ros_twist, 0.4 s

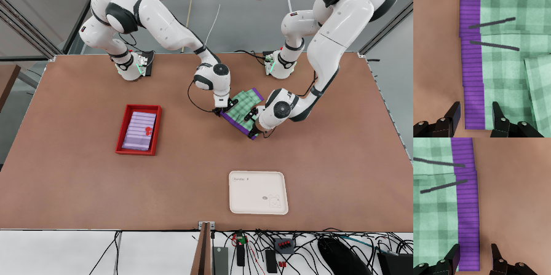R 332 104 24, 9 7 -99, 69 -72 1, 46. L 473 279 33, -11 -9 -99, -73 68 2, 46. Camera 825 23 939, -33 -1 -94, 0 100 -2

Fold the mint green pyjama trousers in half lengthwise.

right_twist: {linear: {x: -0.002, y: 0.000, z: -0.016}, angular: {x: 0.00, y: 0.00, z: 0.00}}
right_gripper: {position: 0.046}
left_twist: {linear: {x: -0.001, y: 0.001, z: -0.015}, angular: {x: 0.00, y: 0.00, z: 0.01}}
left_gripper: {position: 0.046}
